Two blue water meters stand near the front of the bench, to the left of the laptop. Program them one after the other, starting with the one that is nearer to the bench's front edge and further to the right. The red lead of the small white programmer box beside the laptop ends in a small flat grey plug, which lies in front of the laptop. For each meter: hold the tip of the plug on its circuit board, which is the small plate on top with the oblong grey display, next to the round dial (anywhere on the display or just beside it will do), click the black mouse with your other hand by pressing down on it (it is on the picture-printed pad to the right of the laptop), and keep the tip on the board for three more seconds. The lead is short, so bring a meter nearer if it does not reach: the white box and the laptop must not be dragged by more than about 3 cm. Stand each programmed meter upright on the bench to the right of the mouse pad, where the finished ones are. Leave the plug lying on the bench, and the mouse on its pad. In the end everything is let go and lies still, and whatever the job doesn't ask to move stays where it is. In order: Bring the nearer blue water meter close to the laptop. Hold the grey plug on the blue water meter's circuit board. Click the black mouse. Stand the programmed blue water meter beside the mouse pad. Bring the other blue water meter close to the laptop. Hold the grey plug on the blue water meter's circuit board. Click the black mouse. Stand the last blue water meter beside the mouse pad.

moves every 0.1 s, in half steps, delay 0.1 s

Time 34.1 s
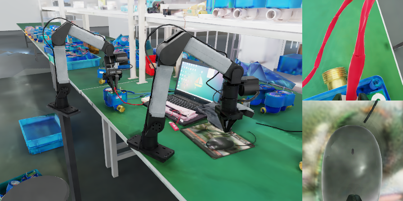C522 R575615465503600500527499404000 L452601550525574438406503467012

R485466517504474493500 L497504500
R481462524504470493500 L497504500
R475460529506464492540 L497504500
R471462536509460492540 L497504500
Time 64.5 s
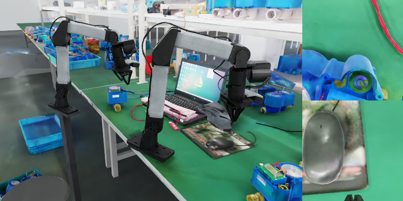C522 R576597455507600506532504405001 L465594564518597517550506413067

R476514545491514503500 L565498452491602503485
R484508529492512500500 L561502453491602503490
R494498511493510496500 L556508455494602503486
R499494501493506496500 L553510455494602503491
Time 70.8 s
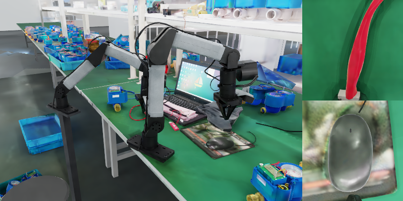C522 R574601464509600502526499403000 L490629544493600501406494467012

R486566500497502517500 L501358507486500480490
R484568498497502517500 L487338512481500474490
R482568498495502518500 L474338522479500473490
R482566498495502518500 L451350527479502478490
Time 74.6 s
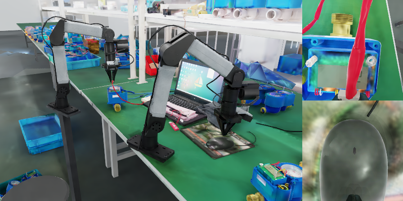C522 R574619465498600499526500403000 L447592561508596473405499468012

L504510490480502494490
L502518484478502494490
L498524480473502495490
L492528480475502499490
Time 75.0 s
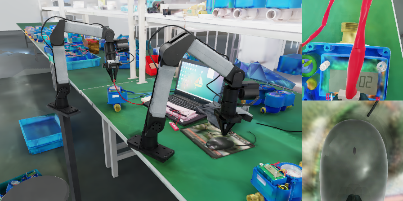C522 R574619465498600499526500403000 L449591561514593466405503467012

L491528479472504499490
L492530477470504498490
L491530479472504499490
L492532477472504499490
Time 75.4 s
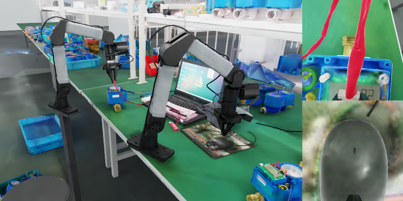C522 R574619465498600499526500403000 L450593559518588456406503467012

L494534476469502499490
L492534477470502501490
L492536477469502502490
L494536476469504502490
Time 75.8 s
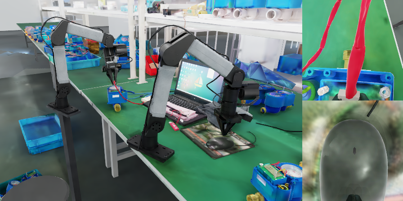C522 R574619465498600499526500403000 L450594558522582447406505467012

L492536477472504502490
L491538481479502504490
L489538486484502507490
L488538487488500508490
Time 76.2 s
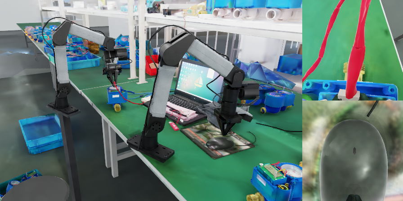C522 R574619465498600499526500403000 L451596556524576440405505468012

L488542490490500510490
L486544491490500510490
L485542490491500511490
L485544490491500511490
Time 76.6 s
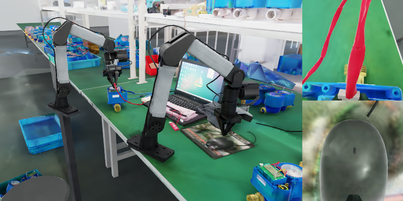C522 R574619465498600499526500403000 L451598556525575439405506468012

L485544490491500511490
L485544490491500511490
L483544491491500511490
L483546491491500511490
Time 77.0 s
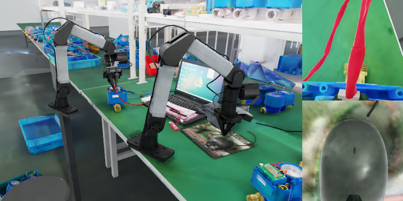C522 R574619465498600499526500403000 L452601556525575439405506468012

L482544490490500512490
L482544490491500514490
L500500500500500500490
hold
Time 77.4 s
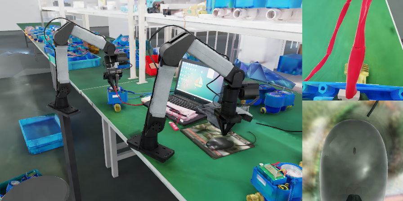C522 R574619465498600499526500403000 L452602556526574438406506468012

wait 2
L500506500
L500508500
L497506500
L497506500
L499506499
L499506499
L497506500
L497506500
L497506500
L499506499
L499506499
L497506500
L497506500
L497506500
L497506500
L497506500
L497506500
L496506498
L497506497
L496506498
L497504500
L497504500
L496504498
L496504498
L497504500
L499504499
L499504499
R500506500 L497504500
R500512500 L497504500
R497516500 L499504499
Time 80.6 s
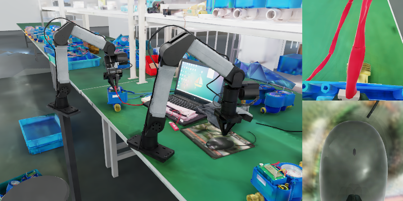C522 R574619465498600499526500403000 L452602556526575439406507468012

R496518501 L499504499
R497518500 L497504500
R497516500
R497516500 L497504500
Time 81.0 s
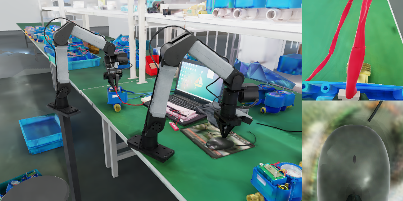C522 R574622465498600499526500403000 L452602556526575439406507468012

R497518500 L497504500
R497516500 L499504499
R500500500 L499504499
R500500500500500500500 L497504500
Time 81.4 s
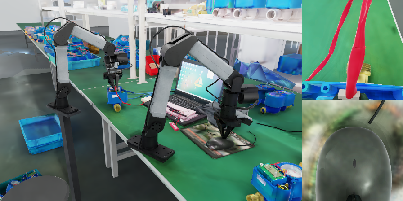C522 R574623465498600499526500403000 L452602556526574439406507468012

L497504500
hold
R500502500 L497504500
R500504500 L497504500
R500504500 L497504500
R500504500
R500490500
R500476500
R503458500
R506442500
R520446503502500490500 L497504500
R523456503502500487500
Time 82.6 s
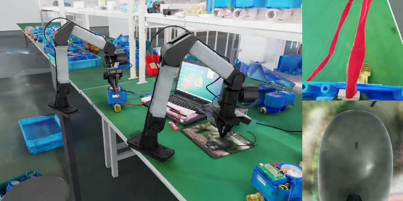C522 R572620465494600499526500403000 L452602556526574439406507468012

R518464502500500489500
R517464503500500489500
R518464502502500487500
R518466502502500487500
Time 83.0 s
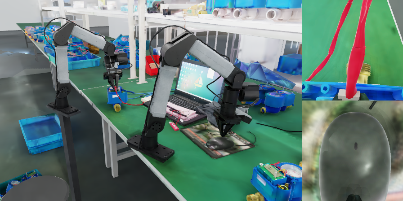C522 R573619465494600499526500403000 L452602556526574439406507468012

R516472502502500490500
R508482500
R503494500
hold
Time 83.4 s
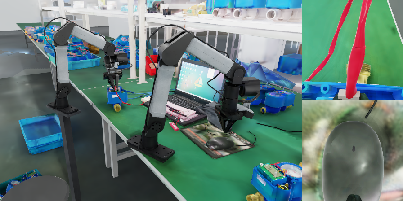C522 R575615465499600499526500403000 L452602556526574439406507468012

hold
R499496501500498500500
R497492503501494499500
R494482508502488496500
R491472511502484493500
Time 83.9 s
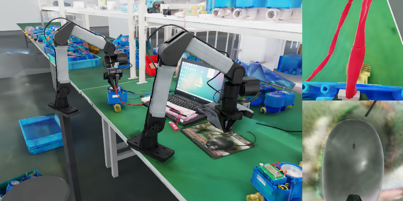C522 R574615465499600499527500404000 L452602556526574439406507468012

R485464519503476492500
R480462525503470492500
R474462533506462492540
R468466539506460492540
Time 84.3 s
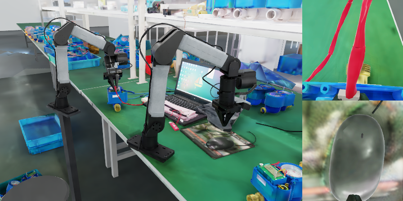C522 R573608467505600500537498407008 L452602556526574439406507468012

R461472543509458492540
R454480547509458495540
R444490548510458499540
R441496551510456502531
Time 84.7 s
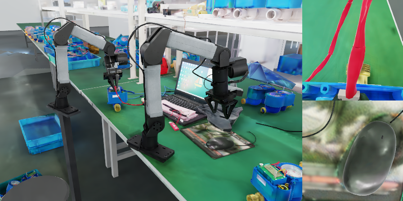C522 R569599473514599505555497416074 L452602556526574438406507468012

R441498551510456502515
R441498551510458502505
R441498551510458502500
R441498551510458502500
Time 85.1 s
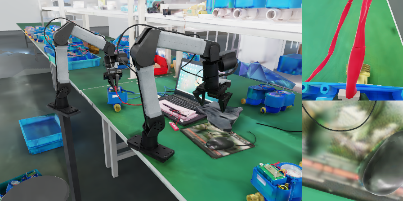C522 R562595480517598513571497430096 L452602556526574438406507468012

R444500548511460503500
R445502547510460504500
R451506538508466506500
R455508534507470507500
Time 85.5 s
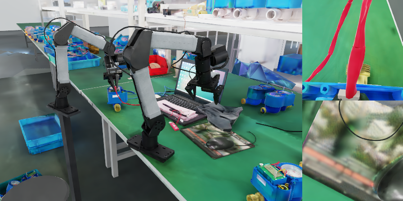C522 R556590487518596521583497445096 L452602556526574438406507468012

R463512525504478507500
R470516520504482507500
R477518514503488509500
R479522509501492510500
